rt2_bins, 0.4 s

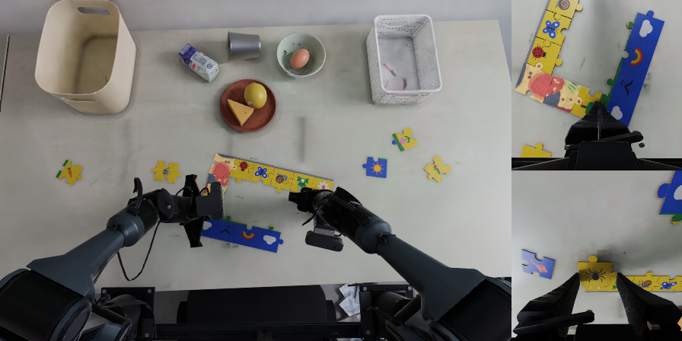R 245 -153 32, 18 -4 -98, 24 97 0, 61. L 228 119 15, 5 -35 -94, -100 -9 -1, 0. Camera 156 7 834, 21 -1 -98, -1 -100 0

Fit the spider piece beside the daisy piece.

0 127 128 126 128 128 128 104 128 128 128 128 128 128 255
